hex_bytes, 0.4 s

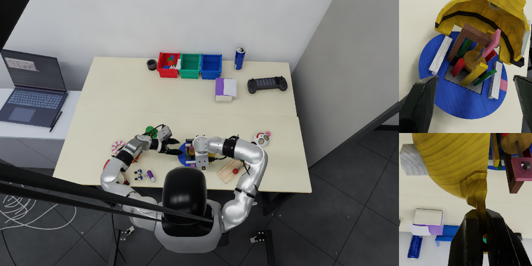R -13 896 430, -3 87 49, -100 1 -8, 6. L -110 939 425, 86 50 9, 31 -37 -88, 64. Camera 1058, -2 88 47, 100 2 0

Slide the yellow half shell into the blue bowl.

8117FC7EE87F7F28A4FFF8008008008008008003A8
